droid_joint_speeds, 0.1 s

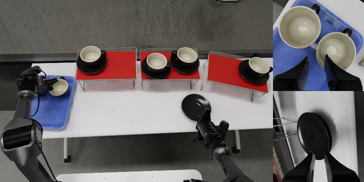R joints -11 76 -26 -5 1 96, 305 -355 88, 68 -14 -72, -71 14 -69, 18. L joints 14 118 -95 2 53 -17, 469 410 115, 33 12 -94, 49 -87 6, 28. Camera 1 0 936, 48 -5 -88, -4 -100 3

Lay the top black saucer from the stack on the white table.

[0.00, 0.03, -0.01, 0.07, -0.01, -0.08, 0.82, 0.00, 0.00, 0.00, 0.00, 0.00, 0.00, 0.71]
